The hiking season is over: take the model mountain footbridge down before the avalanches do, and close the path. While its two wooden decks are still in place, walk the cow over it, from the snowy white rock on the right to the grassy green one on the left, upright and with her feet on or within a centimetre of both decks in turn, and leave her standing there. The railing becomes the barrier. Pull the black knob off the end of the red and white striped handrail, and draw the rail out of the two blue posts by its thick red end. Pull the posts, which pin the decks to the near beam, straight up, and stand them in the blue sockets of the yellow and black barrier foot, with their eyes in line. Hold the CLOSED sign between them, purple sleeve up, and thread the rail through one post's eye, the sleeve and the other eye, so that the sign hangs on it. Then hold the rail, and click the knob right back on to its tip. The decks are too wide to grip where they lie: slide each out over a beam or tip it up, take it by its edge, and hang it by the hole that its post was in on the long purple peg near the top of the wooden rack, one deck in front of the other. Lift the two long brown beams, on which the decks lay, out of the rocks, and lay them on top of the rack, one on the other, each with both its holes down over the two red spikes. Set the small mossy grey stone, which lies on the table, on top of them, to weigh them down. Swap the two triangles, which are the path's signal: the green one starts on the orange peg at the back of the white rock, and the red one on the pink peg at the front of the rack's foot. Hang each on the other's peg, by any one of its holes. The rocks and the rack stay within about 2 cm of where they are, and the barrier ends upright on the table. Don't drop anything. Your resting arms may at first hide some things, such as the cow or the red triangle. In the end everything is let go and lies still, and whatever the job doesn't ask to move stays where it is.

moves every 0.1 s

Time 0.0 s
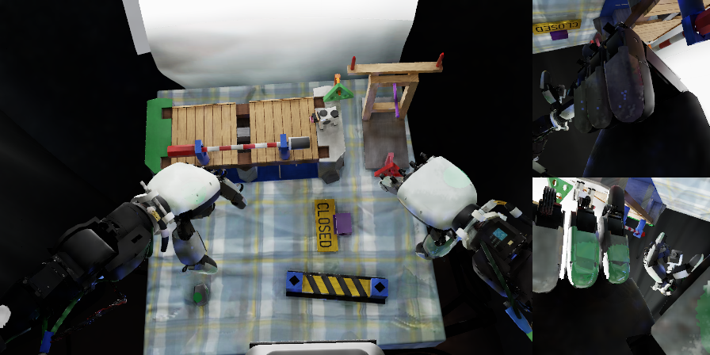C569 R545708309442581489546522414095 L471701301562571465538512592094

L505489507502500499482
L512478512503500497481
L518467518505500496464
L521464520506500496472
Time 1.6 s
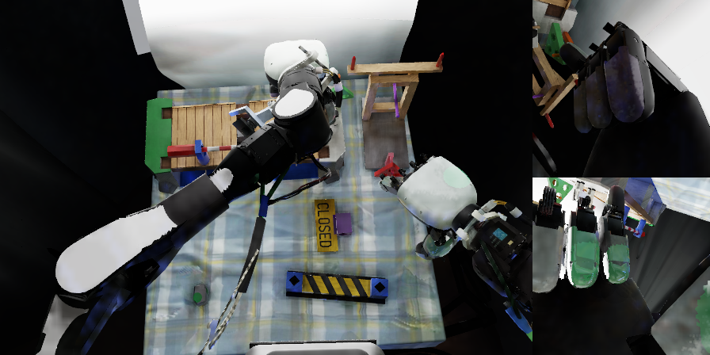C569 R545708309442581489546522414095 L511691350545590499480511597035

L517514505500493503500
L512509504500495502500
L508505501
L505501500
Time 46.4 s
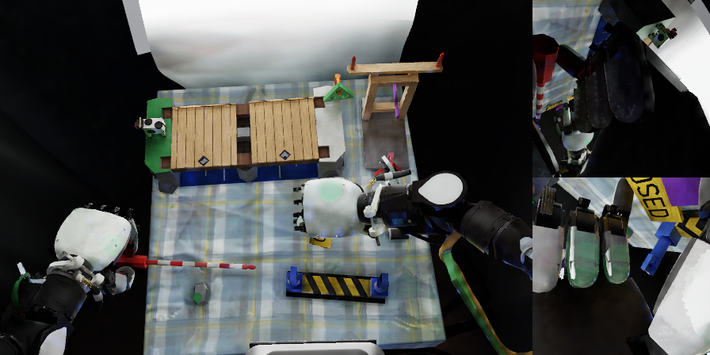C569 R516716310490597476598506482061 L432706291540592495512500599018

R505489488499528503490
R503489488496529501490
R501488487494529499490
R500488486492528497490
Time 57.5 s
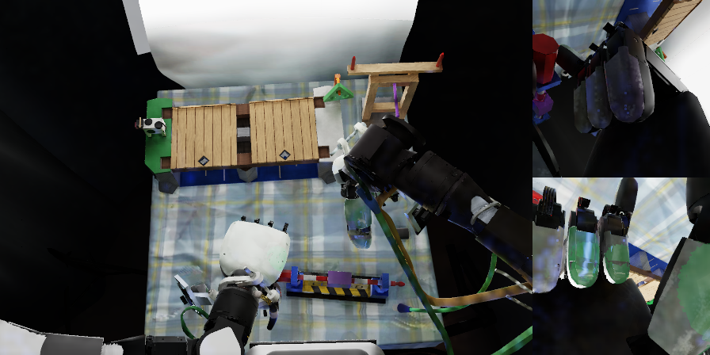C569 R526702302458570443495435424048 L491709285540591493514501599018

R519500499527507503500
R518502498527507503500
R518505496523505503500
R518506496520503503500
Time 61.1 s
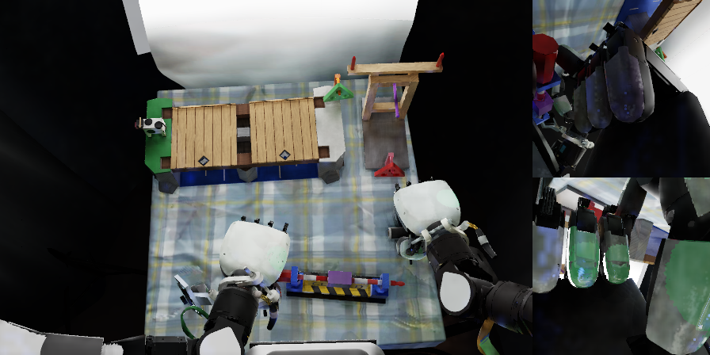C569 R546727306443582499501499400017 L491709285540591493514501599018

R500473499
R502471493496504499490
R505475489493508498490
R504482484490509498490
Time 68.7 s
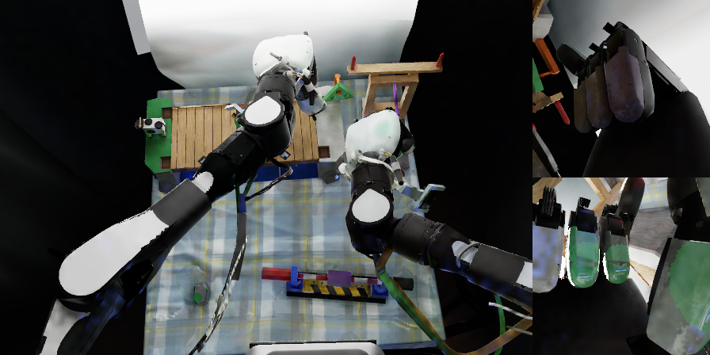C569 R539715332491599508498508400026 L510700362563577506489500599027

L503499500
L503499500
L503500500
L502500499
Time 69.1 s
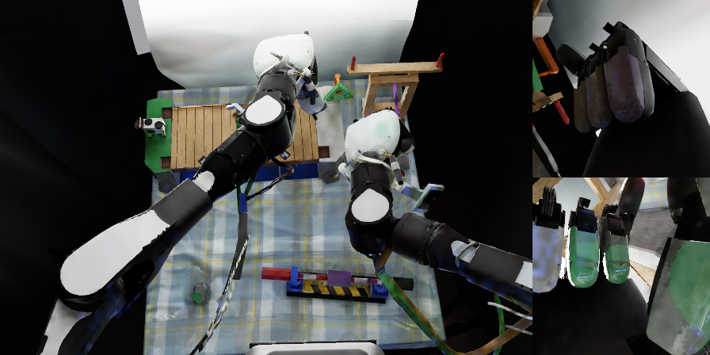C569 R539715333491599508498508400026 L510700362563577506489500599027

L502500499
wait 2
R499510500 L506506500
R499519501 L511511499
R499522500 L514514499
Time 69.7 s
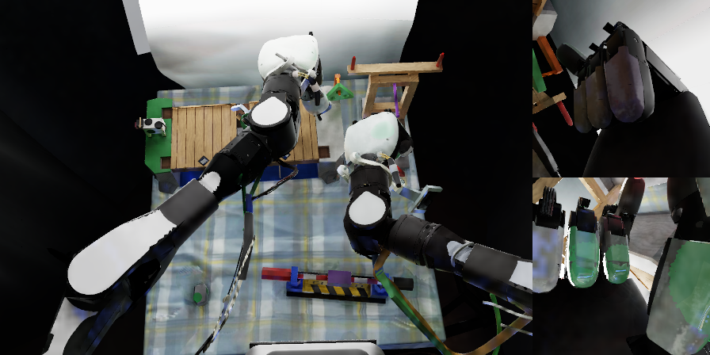C569 R539718333491599509497509400026 L513702362564577507490500599027

R499521500 L512515499
R500516500 L508511500
R499510501 L506508500
R499505500500500499476 L503504501500499500476
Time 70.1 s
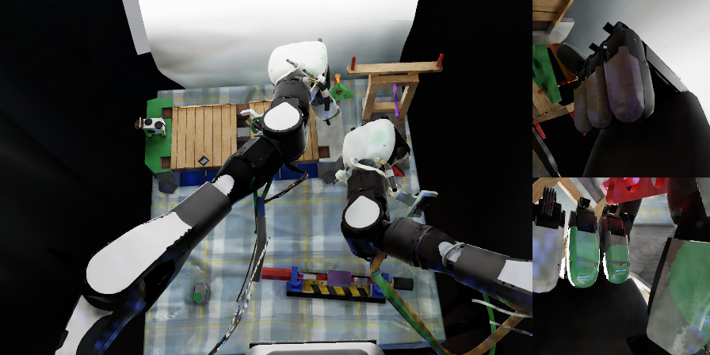C569 R539724333491599508497508400026 L516705362564577506490501599027

R499502500500500499476 L501502500500499500476
R500501500500500500487 L499501500500499501487
hold
hold
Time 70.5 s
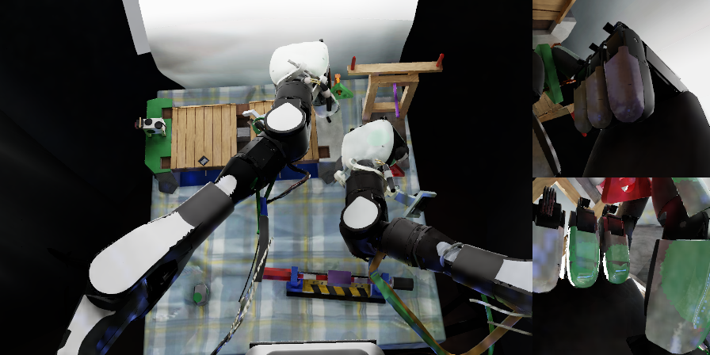C569 R538724333492599508497508400007 L517705362564577507489501599007

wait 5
R500498499 L499500499
R501496498 L499499498
R501497494 L499499495
R501498491 L499499493
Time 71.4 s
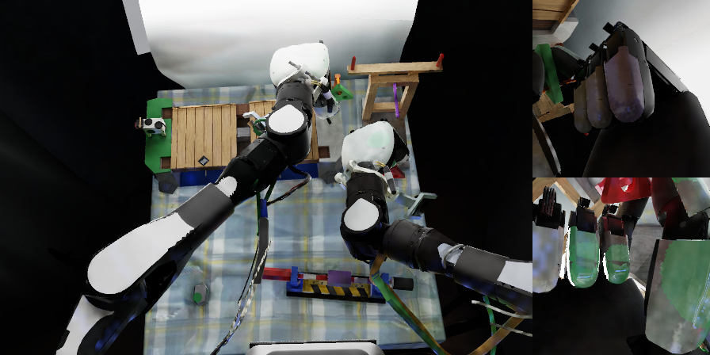C569 R538724332491599508498508400007 L517705361563577507488500599007

R500499490 L499499492
R500500493 L498500495
R500500494 L499500495
R501499494 L499500495
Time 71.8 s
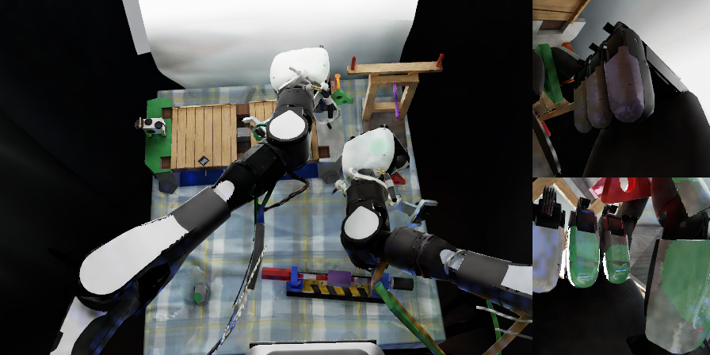C569 R538724329491599508498507400007 L517705359563577507488500599007

R500499493 L499500493
R500499492 L499500493
R500499495 L499499496
R500499498 L499499499
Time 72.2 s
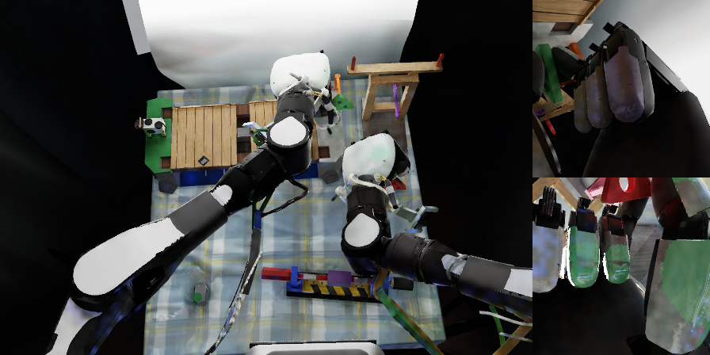C569 R538724327491599507498507400007 L517706357563578507489501599007

hold
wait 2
R502492488498499501497
R504485477496496502497
R518481472490497502497
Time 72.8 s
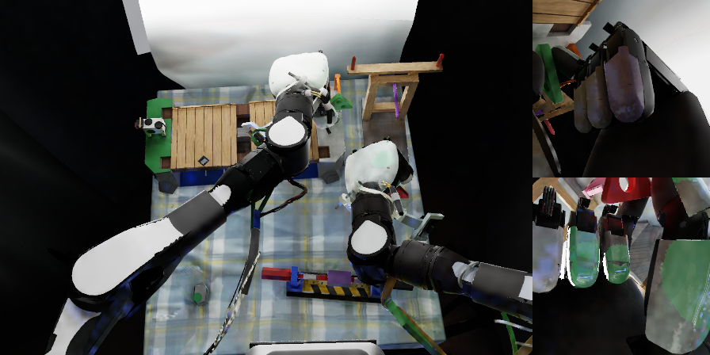C569 R539722322490599504499504400007 L516706357563578507488501599007

R532480472486498502497
R545483480484501503497 L501492489
R553485487483504503497 L502485478
R554487491485505506497 L508483460501506502498
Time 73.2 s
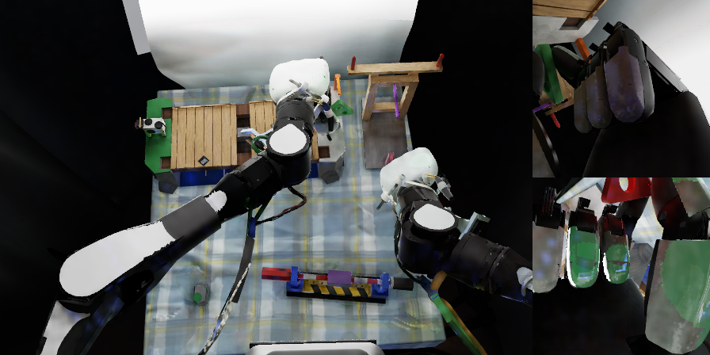C569 R554717311487596476503476403007 L516703351562578507489500599007

R554487493488506509497 L514484448502510505498
R552489493492506509497 L524497441503511510498
R548490494496507509497 L531507441503510514498
R537493496498505506497 L538518446503506517498
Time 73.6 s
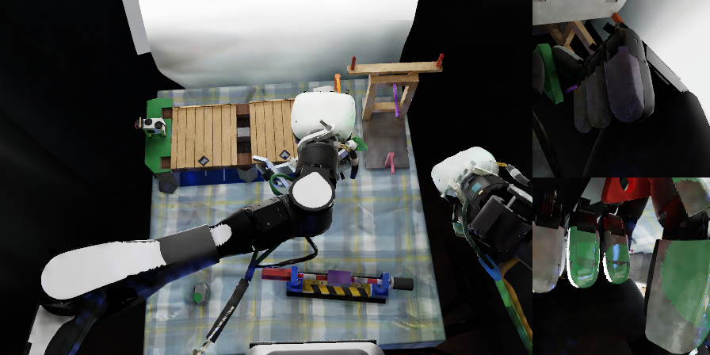C569 R570713307474590466502465406007 L522701333549587506499493600007

R528494497500504504497 L544525449504504517498
R519496498500503503497 L543530466504498516498
R513498498500502502497 L538534481503493515498
R507499500 L527533497502492511498
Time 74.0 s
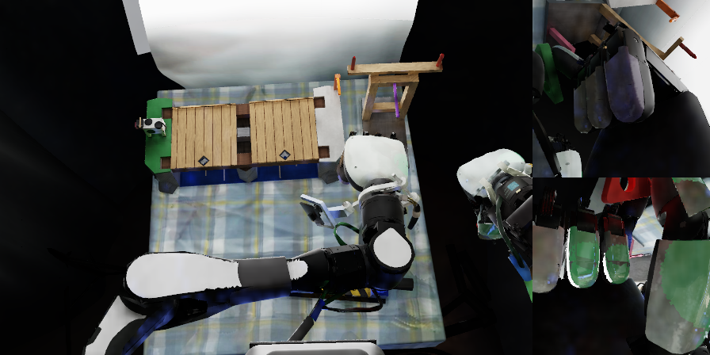C569 R576712305469589466500465406007 L535712322530595513498487599007

R504499501 L518532504501493507498
R502499501 L509523508500496504498
L504515509
L502507509
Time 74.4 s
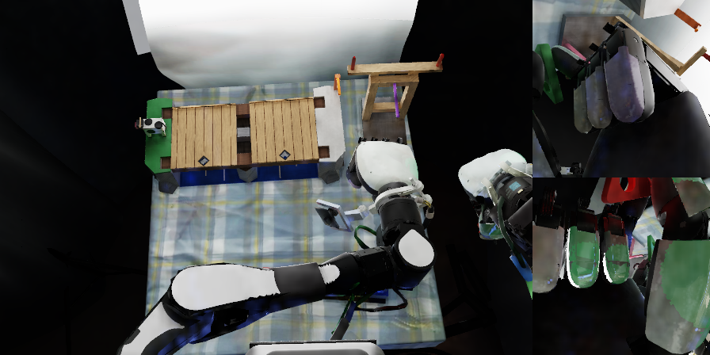C569 R577712305469589467500465406007 L537720324524596514494487599007

L500502509
L501500505
L502500501
L503500500
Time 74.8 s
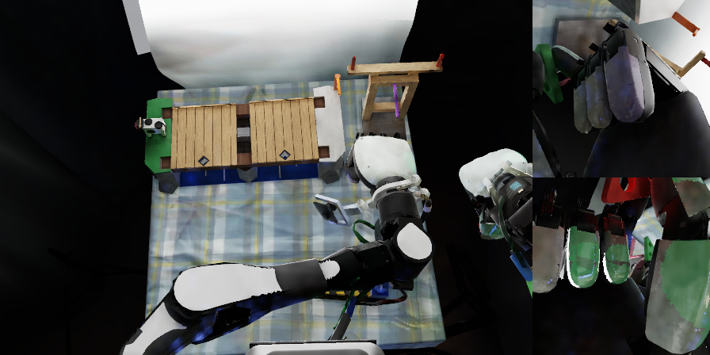C569 R577712305469589467500465406007 L537721327523596515493487599007

L503500499
L502499499
hold
hold
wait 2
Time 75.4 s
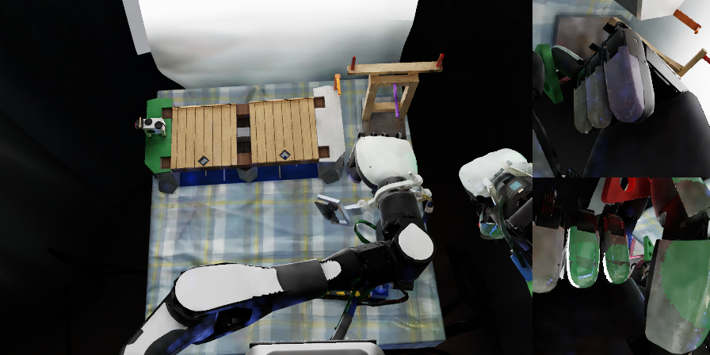C569 R577712305469589467500465406007 L537721327524596515494487599007

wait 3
L500500503
L500499505501500499498
L499499507
L498500507
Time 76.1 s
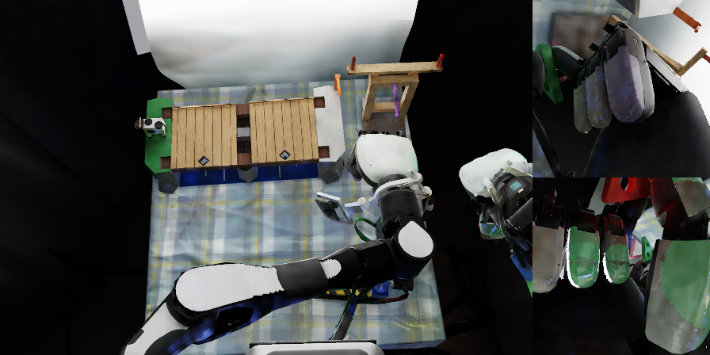C569 R577712305469589467500465406006 L538721328524596515494486599007

L498500508
L499500507
L500501507
L500501508
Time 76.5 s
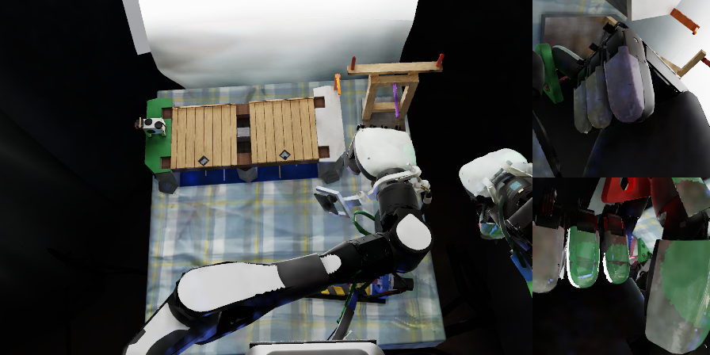C569 R577712305469589467500465406006 L537721331524596515494486599007

L499502508
L499501506
L499501503
hold
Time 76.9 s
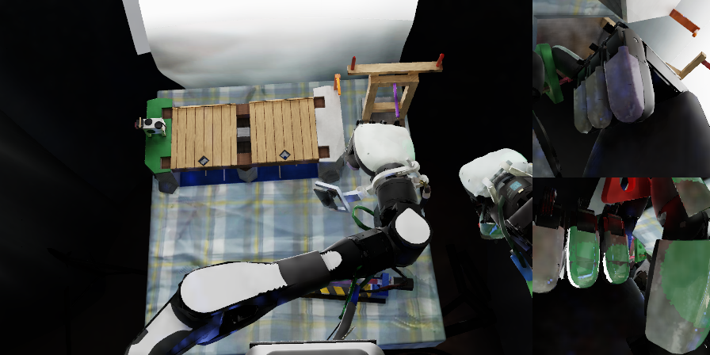C569 R577712305469589467500465406006 L537721333524596515493486599007

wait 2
L500501500
L500502500
L500502500500500500514
L500502500500500500514
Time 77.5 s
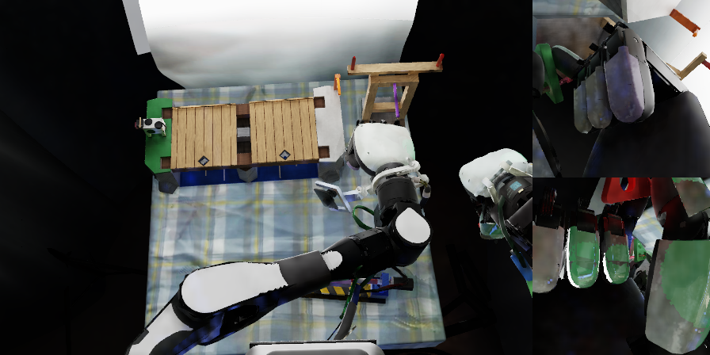C569 R577712305469589467500465406006 L537721333524596516493486599008

L500501500500500500510
L500500500500500500506
L500500500500500500505
hold
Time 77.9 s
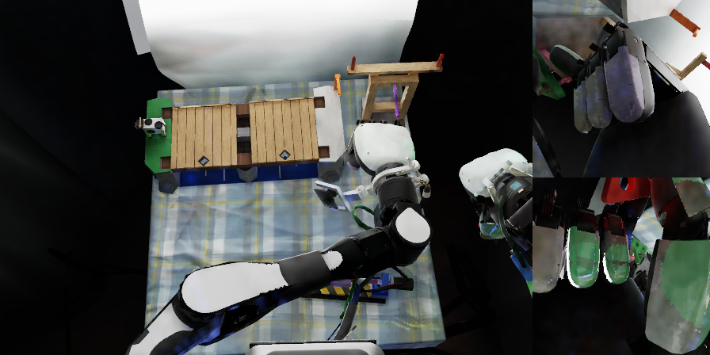C569 R577712305469589467500465406006 L537721333524596516493486599011

hold
L497490498
L494479496
L491471496500500499507
L489467498500501499507
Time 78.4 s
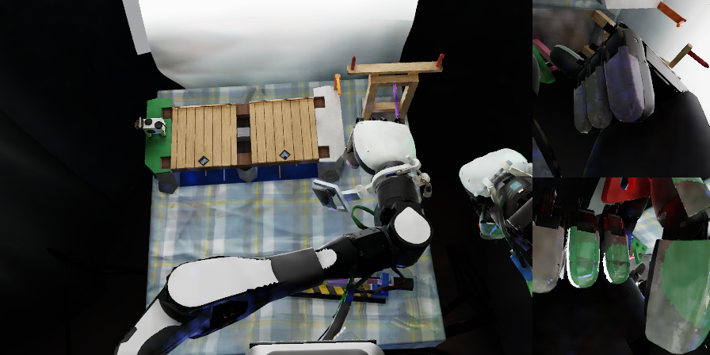C569 R577712305469589467500465406006 L536714331525596515494486599013

L485467500500504497529
L482468501500506495528
R487498507502498500497 L471472501499508494538
R475495514504495500497 L463474501497509493530
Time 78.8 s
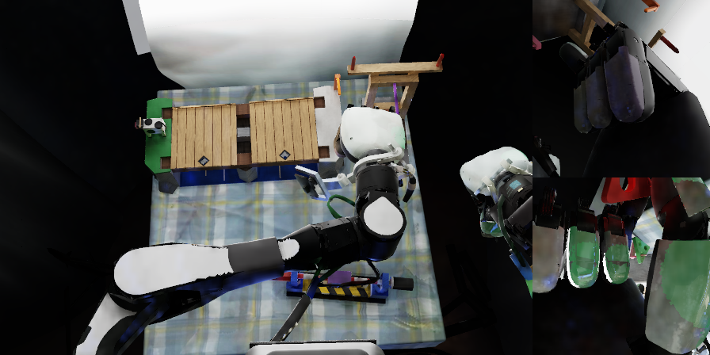C569 R577711307471590468500467406006 L531703330533594510504488599041

R454492524507491500497 L446481501494508492521
R439491531509489500497 L433485502493508492513
R430490533510487499497 L421488503492505491509
R428490532511488497497 L417489503492502489506
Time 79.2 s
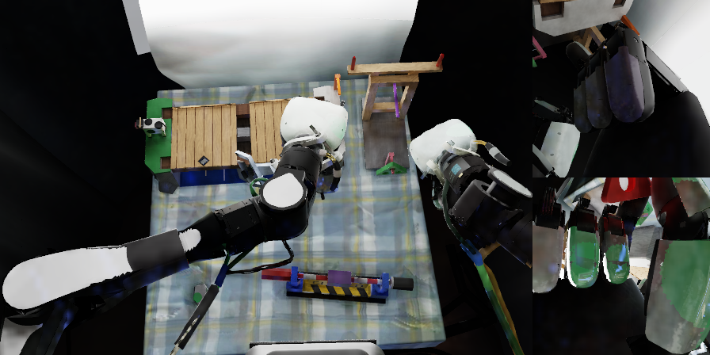C569 R560707318476594476510477403006 L514699329543590495515498599054

R429490533511489496497 L415490502494500488505
R429490533511490496497 L415489502496498488500
R432491537512494496497 L416490500497496488500
R437491541512497496497 L417490500498494488500
